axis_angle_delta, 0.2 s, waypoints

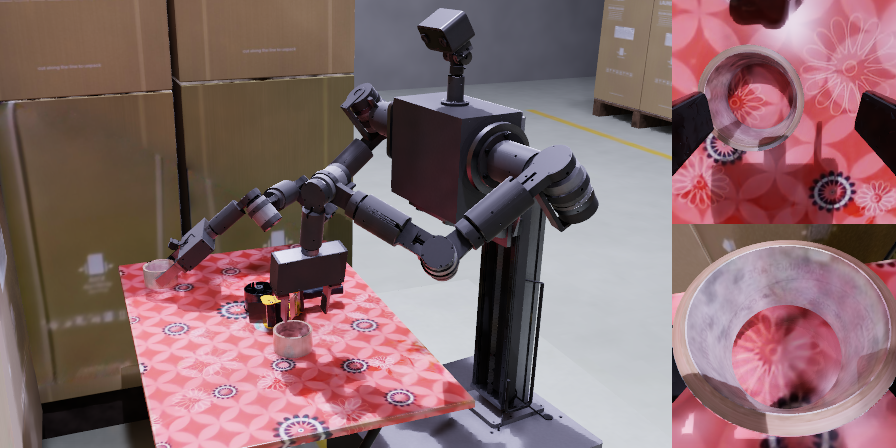R 718 -330 48, 71 -27 -65, -36 -93 -1, 85. L 527 110 90, -2 -24 -97, -100 4 1, 86. Base. Camera 1172 1489 847, -44 -83 -34, -89 46 0

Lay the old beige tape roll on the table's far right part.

right position: 0.0 0.1 0.0; rotation: -0.47 -0.12 0.88 0.1; gripper: 4.4
left position: -0.2 -0.6 0.1; rotation: 0.89 -0.20 -0.40 2.1
